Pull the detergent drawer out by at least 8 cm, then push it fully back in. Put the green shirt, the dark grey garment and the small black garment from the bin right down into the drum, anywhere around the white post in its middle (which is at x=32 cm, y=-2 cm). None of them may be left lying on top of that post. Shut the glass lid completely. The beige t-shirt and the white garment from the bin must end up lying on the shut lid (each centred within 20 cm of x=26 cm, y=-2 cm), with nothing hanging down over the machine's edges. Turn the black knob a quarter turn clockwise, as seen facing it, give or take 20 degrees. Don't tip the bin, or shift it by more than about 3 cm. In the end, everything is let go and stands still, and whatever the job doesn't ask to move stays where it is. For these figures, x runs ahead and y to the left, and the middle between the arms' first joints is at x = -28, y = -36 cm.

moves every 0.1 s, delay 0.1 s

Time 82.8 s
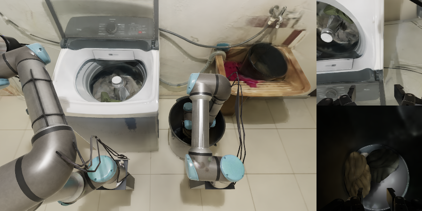C560 R571851388517598486431501427044 L358637401507571570401500510069

R510602481497501498500
R509602473497501498500
R508598467497501498500
R507594463497501498500
R505584463
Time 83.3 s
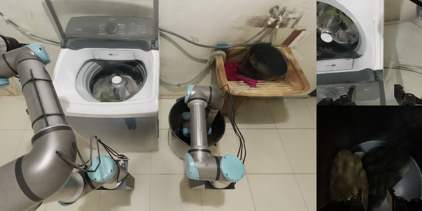C560 R575883382519597482430500428044 L358637401507571570401500510069

R504565469
R502543478
R501525487
R501513494
R500506498
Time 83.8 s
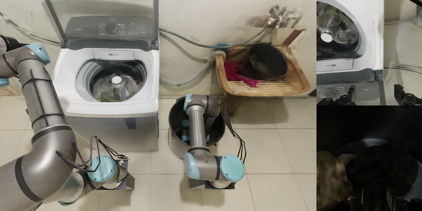C560 R576902373520596481430500429044 L358637401507571570401500510069

R500502500
hold
R500498501
R500498501
R500498501
R500498501
R500498502
R500498501
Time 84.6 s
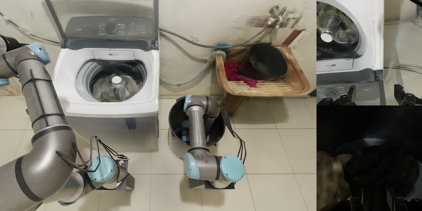C560 R576903373520596481430500429044 L358637401507571570401500510069

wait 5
R500502499
R500503499
R499503498
R499504498
R499504497
R499504497
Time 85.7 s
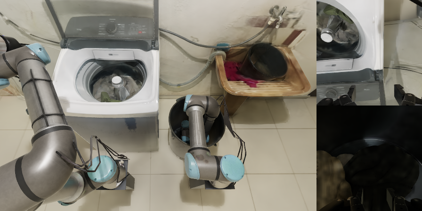C560 R576903373520596481430500429044 L358637401507571570401500510069

R499504498
R499505499
R500504499
R500504499
R500504499
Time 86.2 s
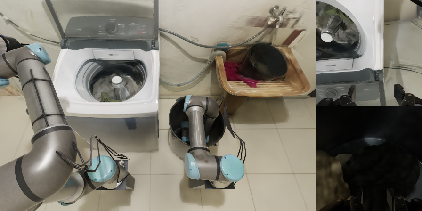C560 R576904372520596481430500429044 L358637401507571570401500510069

R500504499
R500504500
R500504500
R500503499
R500504499
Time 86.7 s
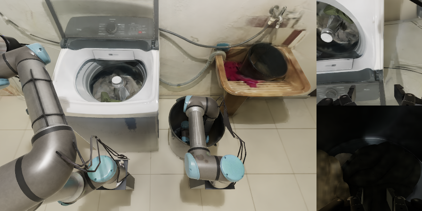C560 R576905372520596481430500429044 L358637401507571570401500510069

R500504499
R500504499
R500504499
R500504499
R500503499
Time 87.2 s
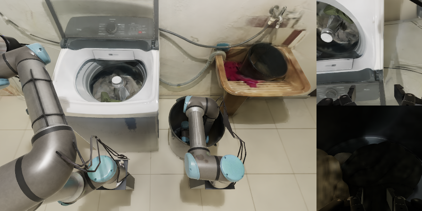C560 R576906372520596481430500429044 L358637401507571570401500510069

R500504499
R500504499
R500504499
R500500500
R500500500
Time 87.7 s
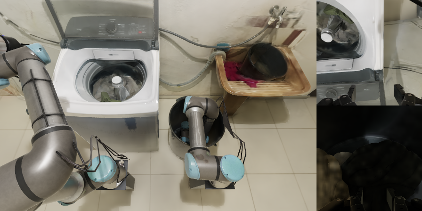C560 R576907372520596481430500429044 L358637401507571570401500510069

R500499500
R499498500
R499497500
R499497500
R499497501
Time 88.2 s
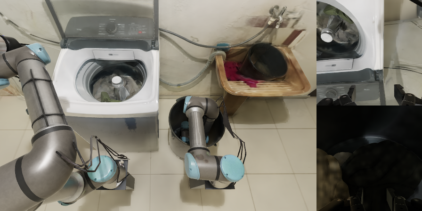C560 R576906372520596481430500429044 L358637401507571570401500510069

R500498501
R500499501500500500460
R500500500500500500460
R500500500500500500460
hold
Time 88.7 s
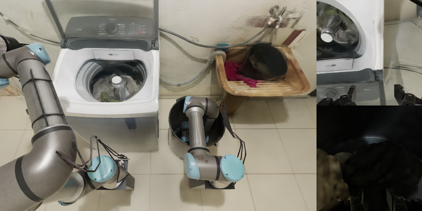C560 R576906372520596481430500429036 L358637401507571570401500510069

R500500500500500500471
R500500500500500500486
R500500500500500500491
R500500500500500500491
R500500500500500500491
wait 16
R491494496499500501491
R482487491497500502491
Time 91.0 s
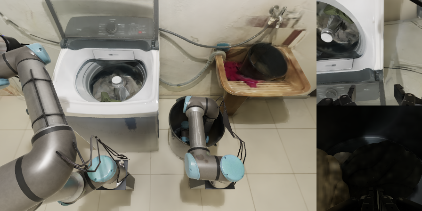C560 R576906372520596481430500429009 L358637401507571570401500510069

R468477484495500503491
R457468477494500504491
R462448483495500504491
R471431490496500503491
R482416498
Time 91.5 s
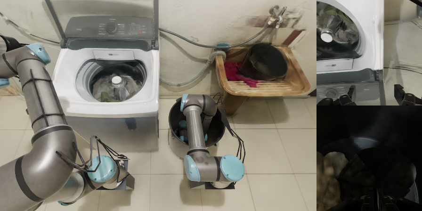C560 R567898368517596476430495429009 L358637401507571570401500510069

R490407504500500501491
R495427504
R499425507503500500491
R502423509504500500491
R504414512505500500491
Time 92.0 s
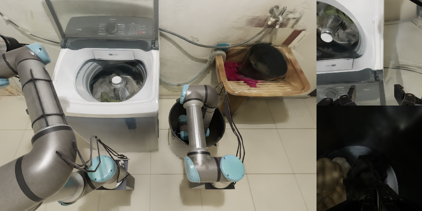C560 R564874369516596476430494429009 L358637401507571570401500510069

R505407513506500500491
R505427510505500500491
R505425510505500500491
R505423511506500500491
R505414512506500500491
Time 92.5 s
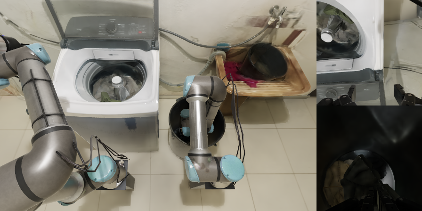C560 R565849372515597481430497429009 L358637401507571570401500510069

R505407513507500500491
R504427509505500500491
R503425508505500500491
R502423508505500500491
R501414508504500501491
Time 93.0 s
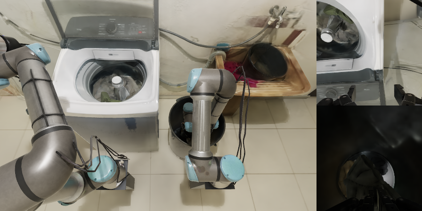C560 R566825376515598487430502429009 L358637401507571570401500510069

R500407508503500502491
R500427506
R499425505
R499422505501500502491
R497414505501500503491
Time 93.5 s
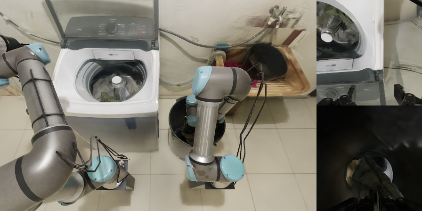C560 R566800379514599490430503429009 L358637401507571570401500510069

R497407505502500503491
R497427503501500503491
R495425502501500503491
R494422502501500503491
R491414504501500503491
